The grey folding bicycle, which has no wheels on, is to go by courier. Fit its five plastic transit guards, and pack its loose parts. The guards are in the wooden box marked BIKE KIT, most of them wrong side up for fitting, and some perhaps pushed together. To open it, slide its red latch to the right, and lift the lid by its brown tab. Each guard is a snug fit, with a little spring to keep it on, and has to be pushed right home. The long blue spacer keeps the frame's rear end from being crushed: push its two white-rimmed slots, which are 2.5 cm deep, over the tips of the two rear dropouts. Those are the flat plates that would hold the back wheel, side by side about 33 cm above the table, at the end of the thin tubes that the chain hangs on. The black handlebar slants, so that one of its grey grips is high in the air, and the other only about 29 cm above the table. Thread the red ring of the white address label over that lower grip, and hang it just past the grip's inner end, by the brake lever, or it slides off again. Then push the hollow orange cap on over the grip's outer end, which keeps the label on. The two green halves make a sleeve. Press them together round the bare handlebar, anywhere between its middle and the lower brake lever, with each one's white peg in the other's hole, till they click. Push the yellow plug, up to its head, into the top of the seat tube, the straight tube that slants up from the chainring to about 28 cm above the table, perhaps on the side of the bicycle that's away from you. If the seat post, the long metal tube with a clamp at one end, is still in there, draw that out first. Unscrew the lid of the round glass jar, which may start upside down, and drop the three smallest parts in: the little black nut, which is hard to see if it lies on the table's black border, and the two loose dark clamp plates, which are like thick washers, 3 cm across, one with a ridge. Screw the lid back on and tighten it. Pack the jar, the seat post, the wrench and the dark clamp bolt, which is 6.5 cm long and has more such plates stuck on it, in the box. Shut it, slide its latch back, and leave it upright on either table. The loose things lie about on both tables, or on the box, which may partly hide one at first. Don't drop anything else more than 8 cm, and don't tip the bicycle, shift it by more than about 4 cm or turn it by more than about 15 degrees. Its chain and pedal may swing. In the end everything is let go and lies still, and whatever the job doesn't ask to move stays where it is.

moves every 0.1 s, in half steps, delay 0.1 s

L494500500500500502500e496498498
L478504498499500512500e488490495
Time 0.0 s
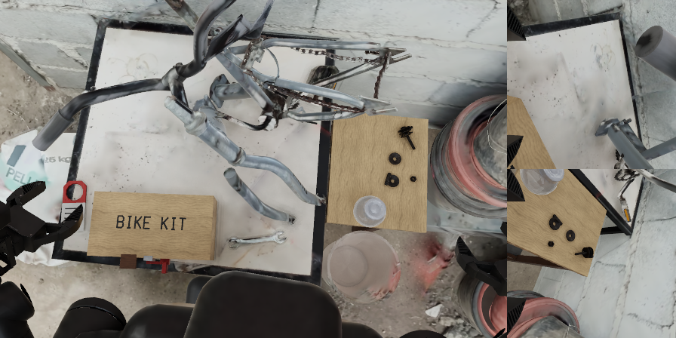C577 R613722271477557579596499529094e569702163 L399723290542559569586498450095e413700175

L454506494498502524500e475480490
L434506493497504536500e463470487
L418504494496508546500e451458484
L410500495494512554500e441448485
L404494496493516562500e437438487
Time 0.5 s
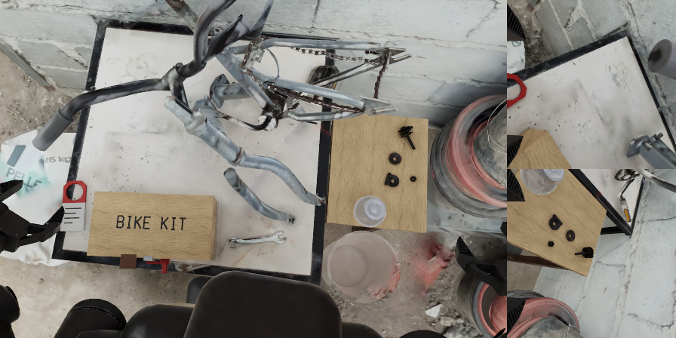C577 R613722271477557579596499529094e569702163 L382724290522572566579527445095e404692173

L409484505495526566500e433430491
L419478512495534568500e428422500
L432478521493542570500e427416508
L452482528491550567500e426412520
L475490534487558565500e429412533
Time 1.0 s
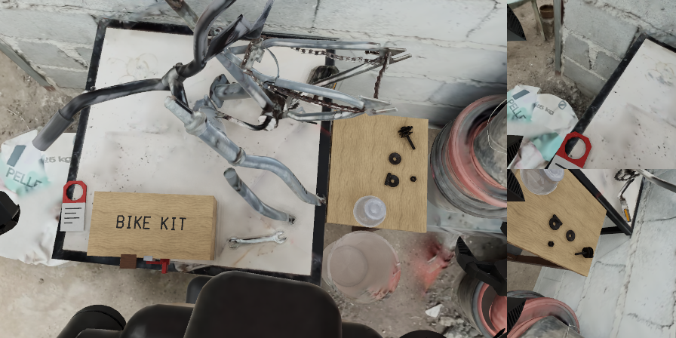C577 R613722271477557579596499529094e569702163 L363718295495579561526561425095e386673175

L497504534485564561500e434414545
L522520532482570555500e439418555
L536540521476574548500e445424566
L547556510473576540500e452434574
L551572492469576534500e462444579
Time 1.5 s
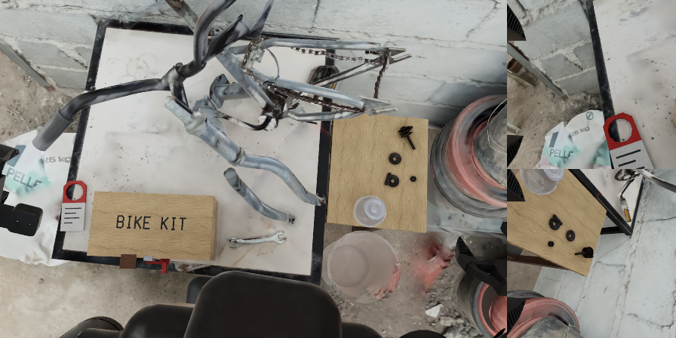C577 R613722271477557579596499529094e569702163 L369725303493585553446541427095e371654189

L550580474468574528500e469456582
L547584458464568521500e475466582
L540584445463564517500e482476581
L533578436465558513500e488486577
L523570434465550511500e493494568
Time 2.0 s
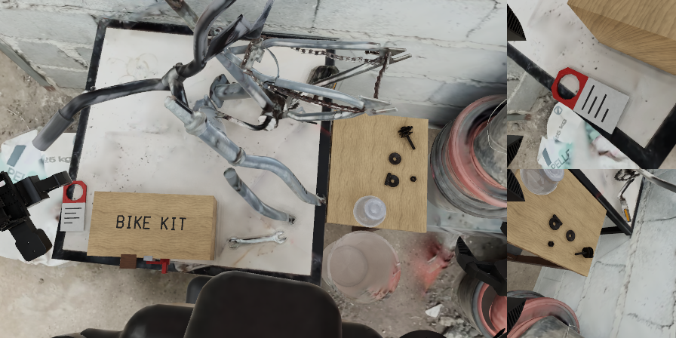C577 R613722271477557579596499529094e569702163 L381745292501597526406510468095e365646209

L517560435467544507500e497502562
L511548443471536506500e500504552
L504536450477528506500e501506540
L503526464484520503500e502506528
L502514480490510501500e501504518
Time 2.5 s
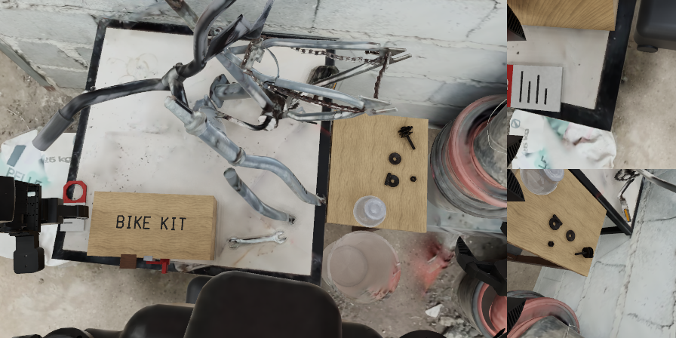C577 R613722271477557579596499529094e569702163 L384757277501600502400501497095e364646221

L500506494e501502508
hold
hold
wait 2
L498510500
L498518500
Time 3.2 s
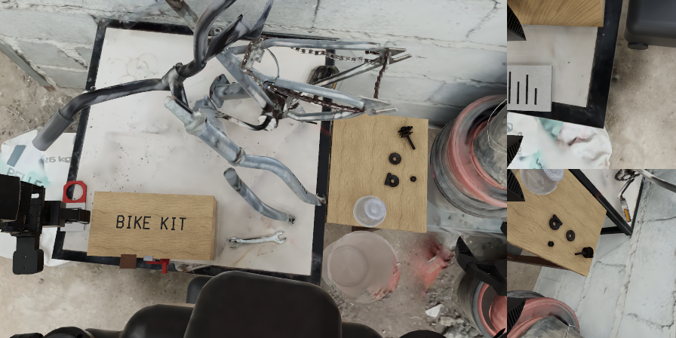C577 R613722271477557579596499529094e569702163 L383758277500600501400500499095e364647224

L500522500500500500494
L500524498500500500494
L500524498498500500495
L498524496
L498514498
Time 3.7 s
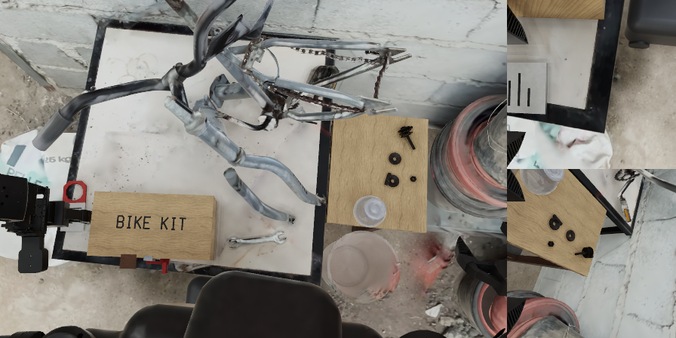C577 R613722271477557579596499529094e569702163 L383764277500600500400500499089e365648226

L498506496500500500460
L500502498500500500460
L500502496500500500460
L502500498500500500460
L500502496500500500460
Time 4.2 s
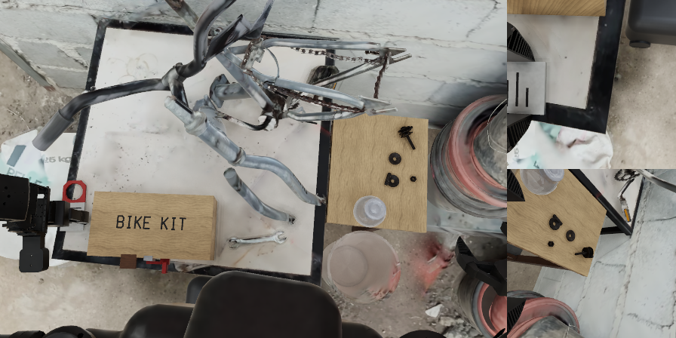C577 R613722271477557579596499529094e569702163 L383764278500600501400500498058e365648226

L500502496500500500460
L502502496500500500460
L502492496
L502482496
L498476498
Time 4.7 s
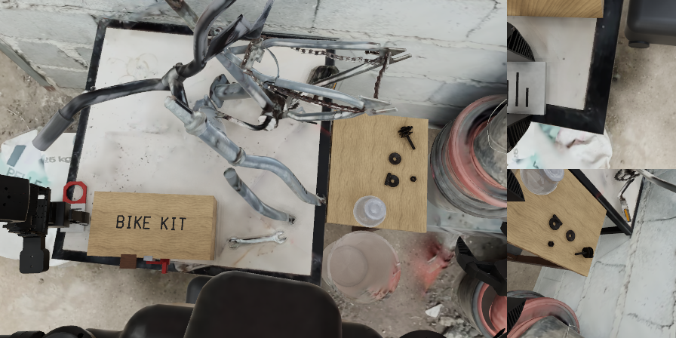C577 R613722271477557579596499529094e569702163 L383763276500600500400500499058e364648226

L500474504
L500474504
L500472506
L500472506
L500474504
